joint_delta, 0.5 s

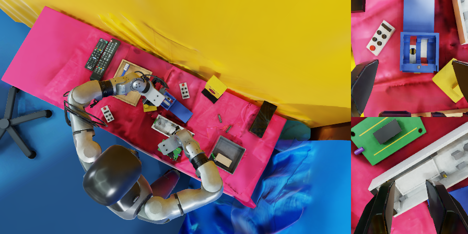R joints -92 -48 91 -9 -3 -3 62, 234 -45 68, -6 13 -99, 37 92 10, 32. L joints -90 70 -94 6 -39 7 -41, 328 118 94, 22 -50 -84, -96 3 -27, 81. Camera 184 -74 1131, 11 8 -99, 62 -78 0

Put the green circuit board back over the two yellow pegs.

R564429457396623686451499 L500500500500500500500501
